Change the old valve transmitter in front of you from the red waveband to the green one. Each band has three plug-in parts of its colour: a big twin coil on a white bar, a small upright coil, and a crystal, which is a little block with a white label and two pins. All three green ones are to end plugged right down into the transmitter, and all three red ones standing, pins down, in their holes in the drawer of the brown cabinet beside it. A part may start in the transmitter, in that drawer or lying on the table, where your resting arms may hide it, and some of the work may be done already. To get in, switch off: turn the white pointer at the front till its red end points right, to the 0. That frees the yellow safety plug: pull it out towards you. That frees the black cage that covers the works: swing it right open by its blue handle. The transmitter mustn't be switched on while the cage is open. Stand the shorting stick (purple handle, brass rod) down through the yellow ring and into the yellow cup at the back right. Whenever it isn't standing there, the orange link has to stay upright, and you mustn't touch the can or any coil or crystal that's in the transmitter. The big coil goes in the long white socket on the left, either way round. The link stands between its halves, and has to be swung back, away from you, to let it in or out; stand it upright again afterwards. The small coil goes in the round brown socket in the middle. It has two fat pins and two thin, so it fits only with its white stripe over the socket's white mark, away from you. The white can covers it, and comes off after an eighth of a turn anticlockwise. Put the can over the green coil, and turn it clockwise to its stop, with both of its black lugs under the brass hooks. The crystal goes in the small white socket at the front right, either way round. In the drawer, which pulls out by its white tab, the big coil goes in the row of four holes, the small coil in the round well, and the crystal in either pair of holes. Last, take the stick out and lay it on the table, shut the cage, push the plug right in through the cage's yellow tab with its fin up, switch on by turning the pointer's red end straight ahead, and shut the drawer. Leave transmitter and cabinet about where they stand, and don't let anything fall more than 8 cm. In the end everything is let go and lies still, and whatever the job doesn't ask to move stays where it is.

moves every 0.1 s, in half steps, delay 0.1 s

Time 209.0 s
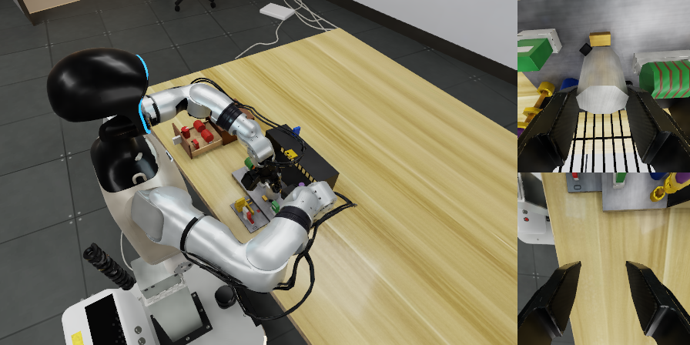C549 R522669352484596522585502553044e503615306 L513684394524597510456501590037e467622413

L501500498500548500490
L500500500500548500490
L500500500500548500490
L500500500500548500490
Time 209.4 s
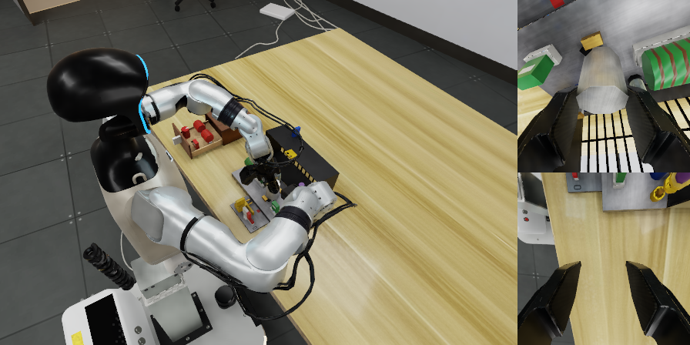C549 R522669352484596522585502553044e503615306 L513684394526597503484501599037e467620413

L500500500500546500490
L500500500500546500490
L500500500502548501490
L500500500502548501490
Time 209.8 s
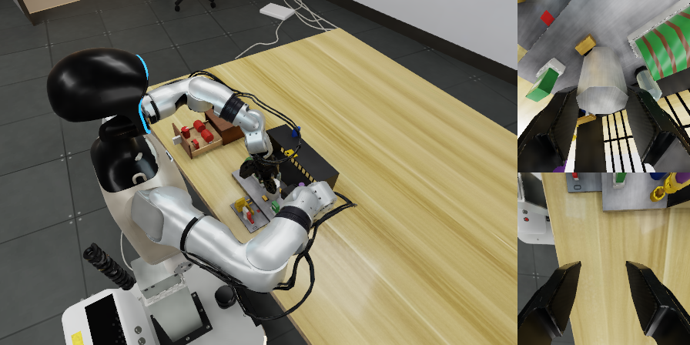C549 R522669352484596522585502553044e503615306 L513684394526596495512502599037e468618412

L500500500502532501490
L500500500500514500490
hold
hold
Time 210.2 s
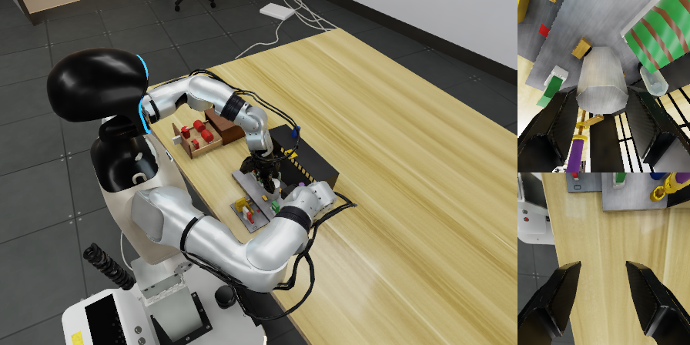C549 R522669352484596522585502553044e503615306 L512684394525596492524502597037e468617412

hold
L500500500502502501514
L500500500502502501514
L500500500502502501512
